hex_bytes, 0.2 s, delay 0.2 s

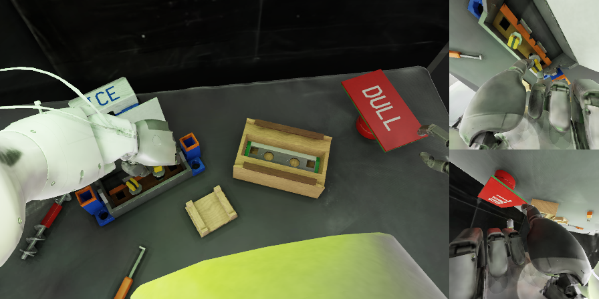R 409 647 331, -32 74 60, 25 67 -69, 37, tips -49 -71 200, -47 -117 199, -25 -78 96, -5 -80 91, 14 -87 81. L -147 707 310, -19 97 18, 84 7 53, 16, tips -44 82 193, -43 107 194, -26 76 99, -5 79 94, 13 84 83. Camera 784, 0 90 44, 100 0 0

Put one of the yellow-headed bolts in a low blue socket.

80080080080080080099280080080080080080080080080080080080080080080080A8A16C489F784863FFF800800800800800800800800800800800800800800800
